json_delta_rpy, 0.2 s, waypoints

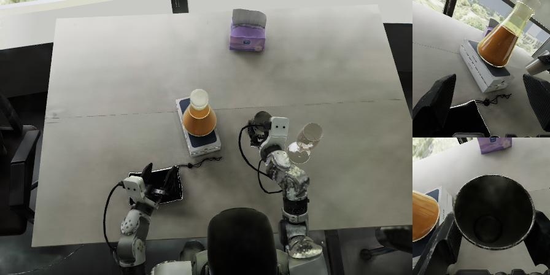R 398 -105 114, 90 14 -40, 1 -95 -31, 57. L 286 173 118, 91 -39 -10, -31 -83 46, 74. Camera -3 59 1077, 36 -1 -93, -6 -100 -1

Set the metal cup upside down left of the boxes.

{"right": {"position": {"x": -14.2, "y": 23.9, "z": 23.8}, "rotation": {"roll": 8.2, "pitch": -7.0, "yaw": 6.0}, "grip": 0.20}, "left": {"position": {"x": -8.5, "y": -23.0, "z": 7.5}, "rotation": {"roll": -11.9, "pitch": -0.5, "yaw": -3.0}, "grip": 0.92}}
